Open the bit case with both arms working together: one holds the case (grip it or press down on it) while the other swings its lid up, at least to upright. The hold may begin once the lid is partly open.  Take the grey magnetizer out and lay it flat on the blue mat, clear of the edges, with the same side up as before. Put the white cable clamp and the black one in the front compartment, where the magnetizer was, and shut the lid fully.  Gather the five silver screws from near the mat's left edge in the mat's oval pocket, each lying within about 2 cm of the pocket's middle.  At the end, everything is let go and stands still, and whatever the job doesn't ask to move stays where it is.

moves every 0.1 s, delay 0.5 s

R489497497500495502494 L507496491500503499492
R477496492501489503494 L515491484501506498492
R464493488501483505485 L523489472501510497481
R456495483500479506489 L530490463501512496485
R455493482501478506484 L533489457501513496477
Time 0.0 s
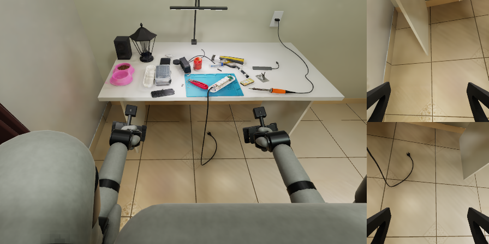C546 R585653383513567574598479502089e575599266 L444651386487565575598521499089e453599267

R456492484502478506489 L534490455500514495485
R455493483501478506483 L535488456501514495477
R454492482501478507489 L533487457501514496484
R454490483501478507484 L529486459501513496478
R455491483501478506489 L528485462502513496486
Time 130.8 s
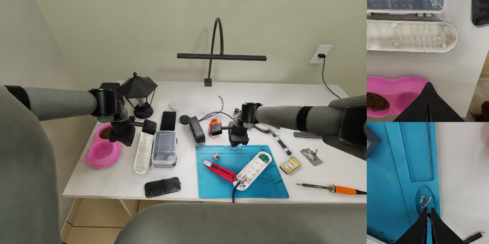C546 R557658365500600500509500600004e583554300 L453631345500600500501500400000e423528281

hold
hold
hold
hold
hold
R499499500500500500514
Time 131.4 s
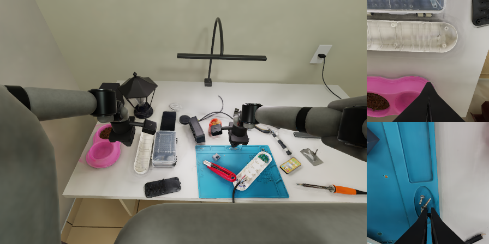C546 R557659365500600500509500600004e582554300 L453631345500600500501500400000e423528281

R500499500500500500509
R500499500500500500506
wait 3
R502497500
R503496501
R503494501
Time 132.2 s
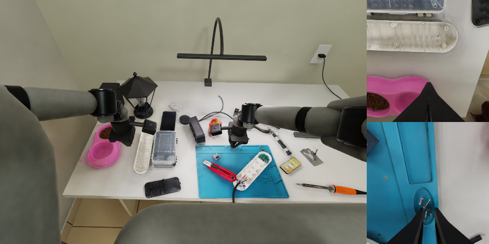C546 R556659365500600500509500600013e582554300 L453631345500600500501500400000e423528281

R503493500
R504491500
R505490500
R505490498
R505490497
R506488497
R506487497
R509477483
R512467468
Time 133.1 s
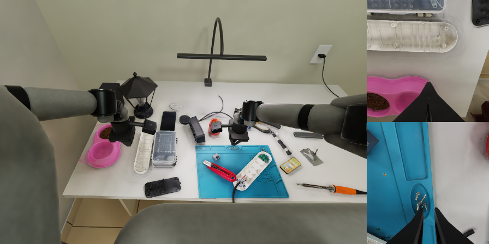C546 R556656366499600502508499600013e584552299 L453631345500600500501500400000e423528281

R514477479
R515490496
R507498500
R502499498
R501499498
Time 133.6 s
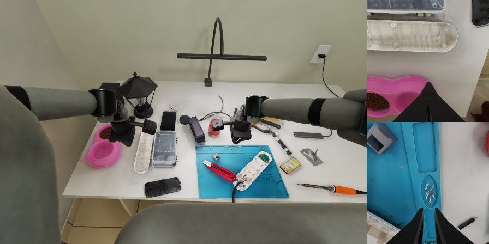C546 R556648361499600500507500600013e588547298 L453631345500600500501500400000e423528281

R501499498
R501499499
hold
hold
hold
hold
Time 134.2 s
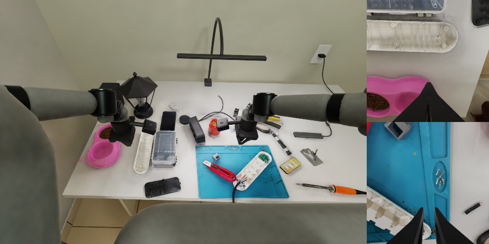C546 R559644359500600501508499600013e593542295 L453631345500600500501500400000e423528281

hold
hold
hold
hold
hold
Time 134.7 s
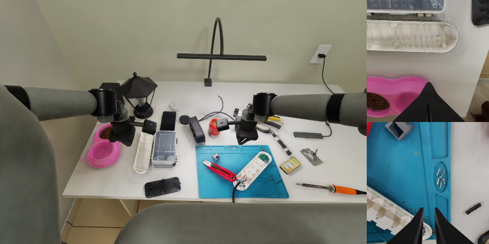C546 R559644359500600500508500600013e593542295 L453631345500600500501500400000e423528281

hold
hold
hold
hold
hold
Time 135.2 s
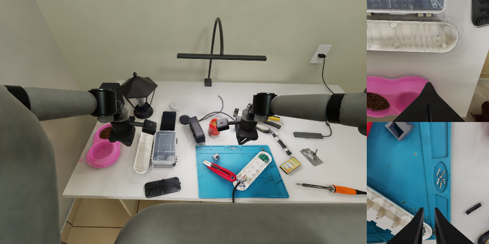C546 R559644359500600500508500600013e593542295 L453631345500600500501500400000e423528281

done
